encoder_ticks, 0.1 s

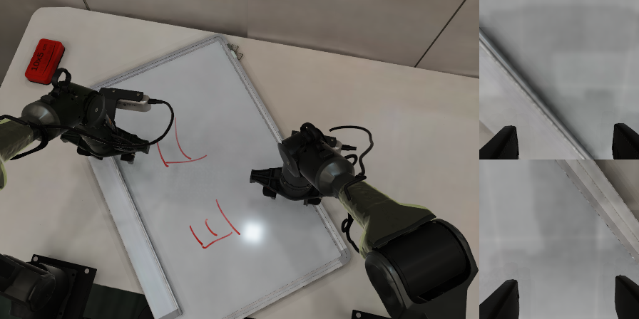R joints 38 109 -65 -4 53 40, 266 -105 57, -3 -1 -100, 1 -100 1, 55. L joints -10 100 -51 -1 47 -12, 274 255 65, -1 0 -100, 6 -100 0, 57. Camera 6 -56 923, 34 7 -94, 21 -98 0
2483,3291,1306,2000,2650,2501,55,1937,3182,1466,2035,2582,1916,57

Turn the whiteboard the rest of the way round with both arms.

2534,3177,1475,1995,2598,2787,56,2020,3307,1269,2040,2658,2280,56
